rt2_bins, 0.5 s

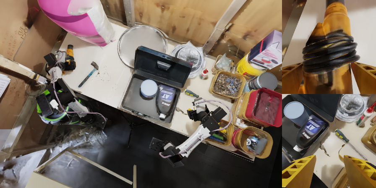R 298 -333 232, 43 39 -81, 67 -74 0, 57. L 296 610 44, 46 16 -87, 35 -94 1, 94. Camera 57 -75 1419, 17 7 -98, 37 -93 0

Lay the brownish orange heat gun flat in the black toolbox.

0 128 128 128 128 128 128 98 127 128 128 129 128 128 0
